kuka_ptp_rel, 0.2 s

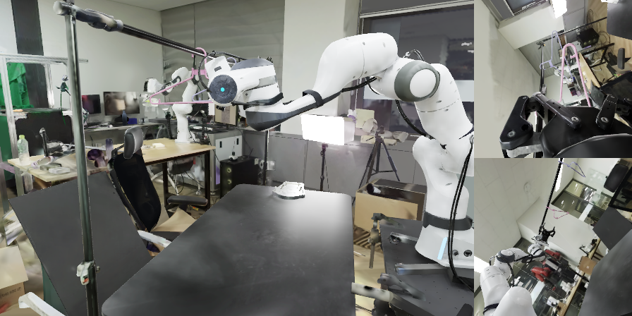R joints 41 32 -15 -72 -80 83 34, 707 101 614, 32 -95 0, 35 12 -93, 88. Camera 292 1154 618, 34 -92 -21, -94 -35 0

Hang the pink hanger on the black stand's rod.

END
